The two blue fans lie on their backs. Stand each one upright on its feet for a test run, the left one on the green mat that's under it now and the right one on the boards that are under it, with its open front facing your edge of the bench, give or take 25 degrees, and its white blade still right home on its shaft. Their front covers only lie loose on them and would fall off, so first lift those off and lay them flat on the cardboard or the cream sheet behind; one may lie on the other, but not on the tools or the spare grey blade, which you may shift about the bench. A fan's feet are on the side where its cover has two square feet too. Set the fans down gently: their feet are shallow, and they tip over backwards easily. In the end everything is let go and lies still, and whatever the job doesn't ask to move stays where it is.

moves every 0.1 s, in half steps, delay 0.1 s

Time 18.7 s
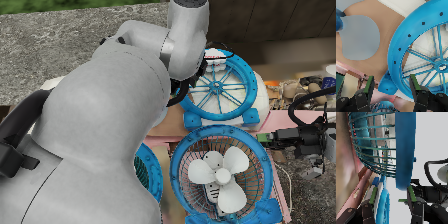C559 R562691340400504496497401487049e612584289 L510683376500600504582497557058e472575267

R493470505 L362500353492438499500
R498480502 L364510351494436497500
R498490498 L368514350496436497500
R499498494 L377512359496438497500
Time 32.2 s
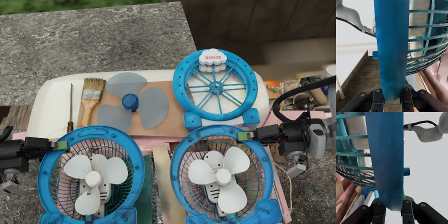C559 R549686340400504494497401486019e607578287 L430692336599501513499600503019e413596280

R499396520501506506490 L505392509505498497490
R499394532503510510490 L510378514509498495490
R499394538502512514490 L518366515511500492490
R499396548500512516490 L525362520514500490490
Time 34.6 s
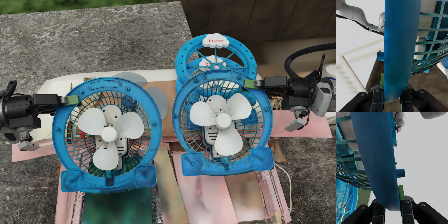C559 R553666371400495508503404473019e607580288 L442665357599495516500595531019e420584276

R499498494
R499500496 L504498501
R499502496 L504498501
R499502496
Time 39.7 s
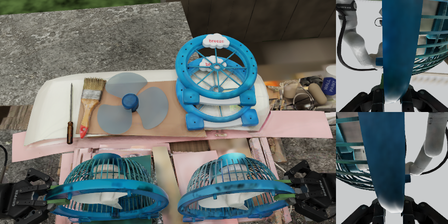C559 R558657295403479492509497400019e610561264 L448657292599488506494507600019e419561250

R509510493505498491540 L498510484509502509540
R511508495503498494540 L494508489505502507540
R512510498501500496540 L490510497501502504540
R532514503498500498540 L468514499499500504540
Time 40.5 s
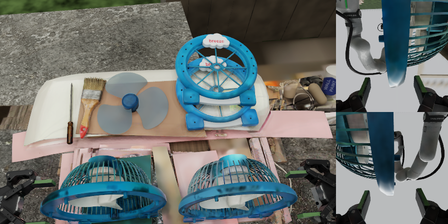C559 R567657293401486491509502400082e610559260 L441655288600494505495501600078e418559247

R578518521493498507500 L414516508495502495500
R548520517491496507500 L446520508495504493500
R524520514491494509500 L470522510495504493500
R510520512491494509500 L484522510495504493500
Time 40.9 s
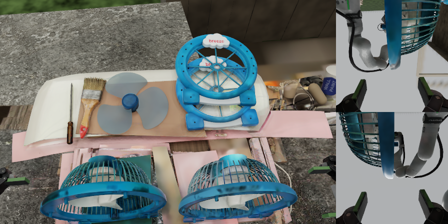C559 R578656294401486492508504400086e614560260 L430654288600495507493500600086e415561247

R505518511491494507500 L489520508495504493500
R505518511491494507500 L491518509495504493500
R505516511491496507500 L491518507495504493500
R503516510493496507500 L493520507495504493500
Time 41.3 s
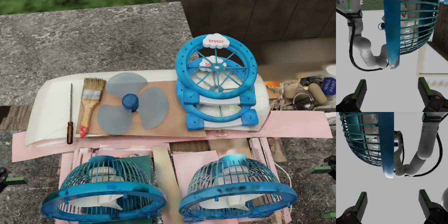C559 R579657294401486491508503400086e615562261 L429655288600494506494501600086e414562249

R499516508493496505500 L495518505497502495500
R495512503495496503500 L499514504
R496506501 L502508502
hold
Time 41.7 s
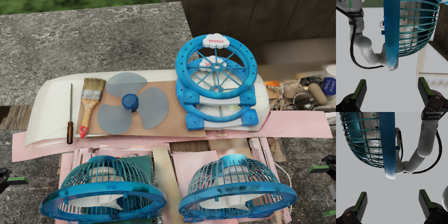C559 R579659295402483490510500400086e617564264 L428657289600492504496503600086e412565252

L502496500
R500496498 L500494500
R500496498 L500494500
R498496498 L500494500
R498496498 L500494500
R498496498 L502494500
R498496498 L502494500
R498496498 L502496500
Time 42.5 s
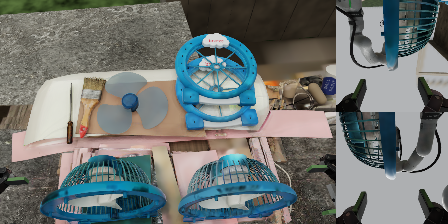C559 R579659296402482489511500401086e617565265 L428657289600492504496502600086e412565252

L504498501
R499500496 L504500499
R497500495 L504500499
R498502498
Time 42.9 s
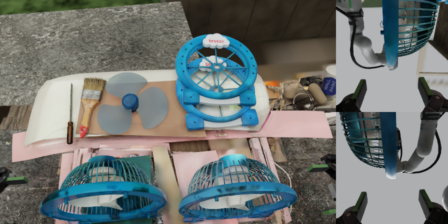C559 R579659296402483489511500401086e617564264 L428657289600492505496502600086e412565252

hold
hold
hold
hold
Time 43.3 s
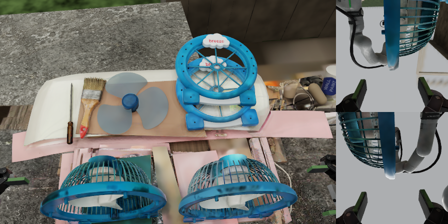C559 R579659295402483490511500401086e616564264 L428657288600491505495502600086e412565252

hold
R502502516505502493500
R503502533512502486500
R509502578527502466476
R511498621541502451476
R510496657554496435480
R505494677561492426490
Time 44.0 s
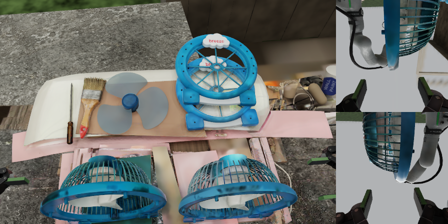C559 R581660305400500491509509401066e612561261 L428657288600492505495502600086e412565252

R495502685564486422500
R487510686563480424500
R479524685561474426500
R476536680557468425500
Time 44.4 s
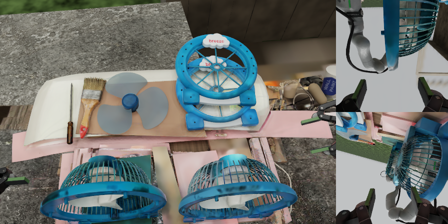C559 R582661331410543492524532408061e600555256 L428657289600492505495502600086e412565252

R475546676553462425500
R474550678549456426500
R472554678543452425500
R471562684537450427500
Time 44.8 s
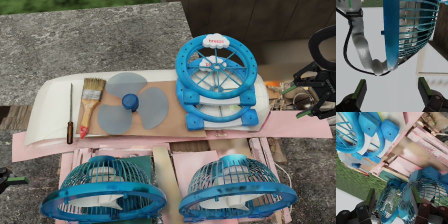C559 R580665357438578496554539426061e593554259 L428657289600492505495502600086e412565252

R466580681529448427500
R460598678522448428500
R456616667515454439500
R453628659509460449500
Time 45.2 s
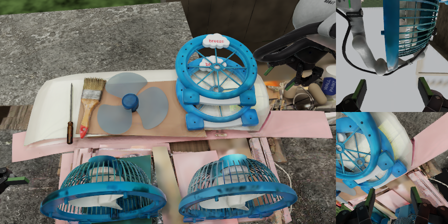C559 R576671380476597500583521448061e588560270 L428657289600492505495502600086e412565252

R463618630503472466500
R472602607501482480500
R483574572499490490500
R491550547499494494500
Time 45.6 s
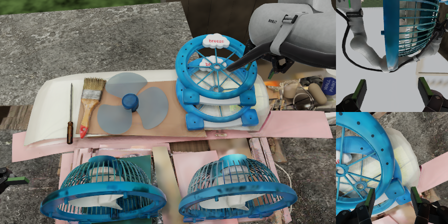C559 R571684396493600502591507460061e584570284 L428657289600492505495502600086e412565252

R492534529499494496500
R490528517496494497500
R486528510496494497500
R485530508494494499500
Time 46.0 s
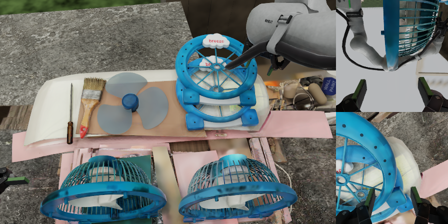C559 R572685400495600503592506461061e583574288 L428657289600492505495502600086e412565252

R487530504494496499500
R492522503
R498512502
hold
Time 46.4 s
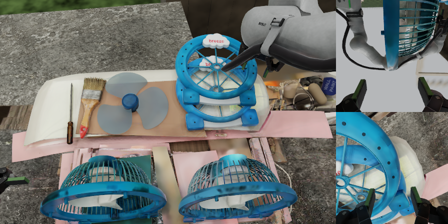C559 R570689401495600501592505462061e582576290 L428657289600492505495502600086e412565252

R502494498
R503492496
R501494496
R501496494
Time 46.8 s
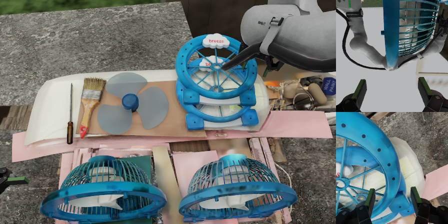C559 R570689401495600501592505462061e582577291 L428657289600492505495502600086e412565252

R501498494
R501498494
R501498494
R501498494
R501498494
R499508496
R499518496
R496538497
R496554501
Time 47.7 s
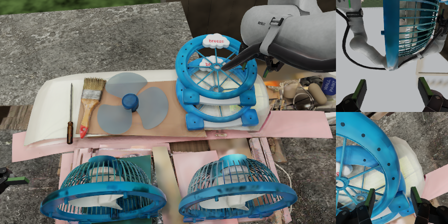C559 R570690401495600500593504462061e582578291 L428657289600492505495502600086e412565252

R495564505
R496570512
R496560516
R496546516
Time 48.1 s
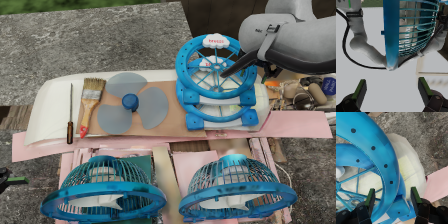C559 R570697399495600499593504462061e582579292 L428657289600492505495502600086e412565252

R498530516506500499460
R497518518506500499460
R498512516506500499460
R498512516506500499460
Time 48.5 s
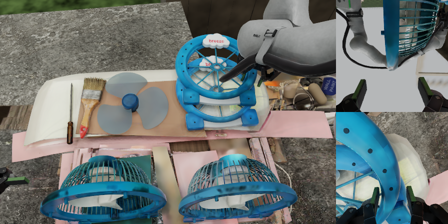C559 R570700399495600499592504462042e582581294 L428657289600492505495502600086e412565252

R498512516506500499463
R498512514506500499469
R498512514504500501469
R499512510504500501469
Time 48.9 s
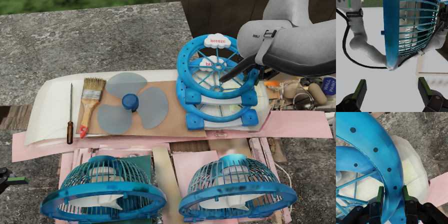C559 R570700400495600500593504463031e582581294 L428657289600492505495502600086e412565252

R497510508
R497510506
R498508502
R498508500
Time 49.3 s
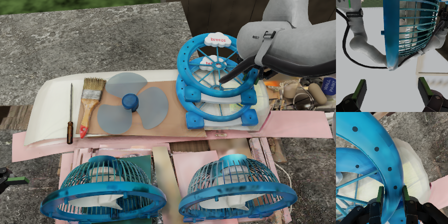C559 R570700401495600502593505463031e582581294 L428657289600492505495502600086e412565252

R498506500
R498506500
R498506500
R498506498
R498496498
R498488498
R497474493
R498460488
R497458467500498500490
R496458445502494500490
R497462423504492499490
R500466405504490499490
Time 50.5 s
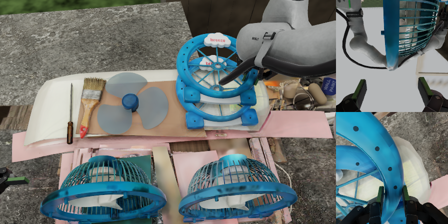C559 R569700400495600503593505464031e582580292 L428657289600492505495502600086e412565252

R502476405504490501490
R505486410502492500490
R504494428
R504504442
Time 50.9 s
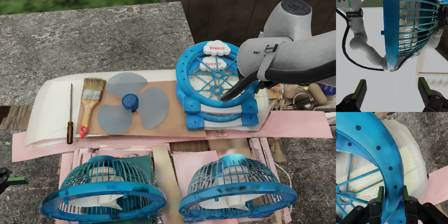C559 R569700391496600506594506467030e582574287 L428657289600492505495502600086e412565252

R505508454
R504510458494496501490
R504510460494496501490
R504508460492496501490
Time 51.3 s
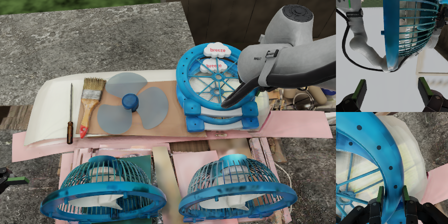C559 R569701390496600508594507467030e582572286 L428657289600492505495502600086e412565252

R504504460492496501531
R504498460492496501531
R504472460492496501531
R503444464492496501530
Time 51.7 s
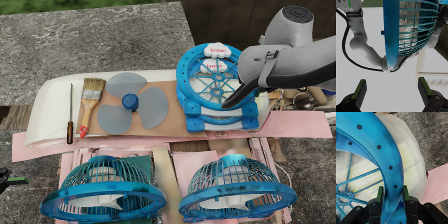C559 R569701389496600508594506468037e582572285 L428657289600492505495502600086e412565252

R517402468494498501520
R531370466494498501510
R554352461494498501525
R573346456494498501524
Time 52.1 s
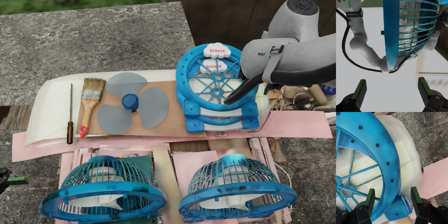C559 R571693388496600507595506468062e582568282 L428657289600492505495502600086e412565252

R565374455495500503524
R547406454495500503516
R522442457493498505507
R504466460493498505500
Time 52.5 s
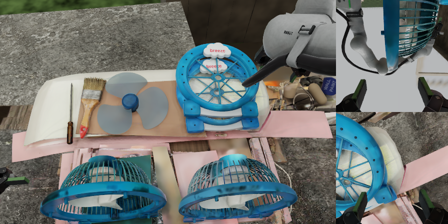C559 R581677387498600508595505468086e584562274 L428657289600492505495502600086e412565252

R497478465493498505500
R496480469493498505500
R496478471493498505500
R496476473495498505500
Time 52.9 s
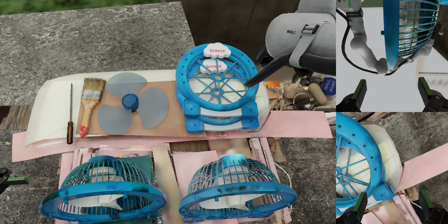C559 R581677385497600507595505468086e585561273 L428657289600492505495502600086e412565252

R499476478
R501482482
R500490488
R499498494
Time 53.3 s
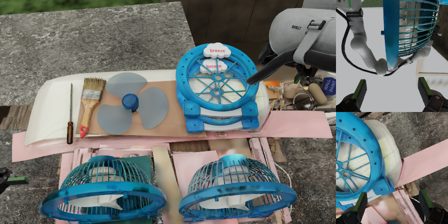C559 R581674383496600505595506469086e585560271 L428657289600492505495502600086e412565252

R498504500
R497504504
R499504504
R501502506
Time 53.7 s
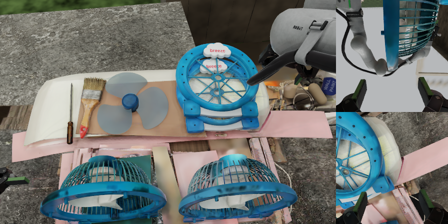C559 R581674381495600505595506469086e585559270 L428657289600492505495502600086e412565252

R501502506
R501502506
R499502506
R499502506
R499502506
R499502506
R499502506
R499502506
R499502506
R499502506
R499502506
R499500506
R499500504
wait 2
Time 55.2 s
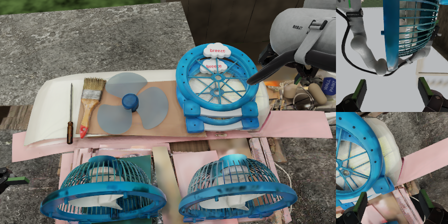C559 R581674382495600505595506469086e585559270 L428657289600492505495502600086e412565252

done
